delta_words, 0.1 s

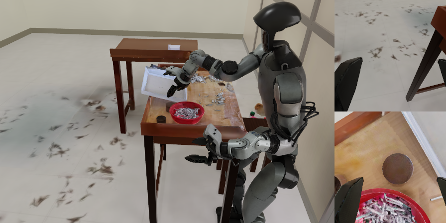R 29 567 1068, -42 86 29, 60 3 80, 76. L 81 588 687, -89 30 35, 36 -3 93, 82. Camera 671, 0 53 85, 100 1 0

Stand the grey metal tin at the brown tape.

R left 9 down 5 near 11 tipnear 1 cw 6 tipright 2 close 5
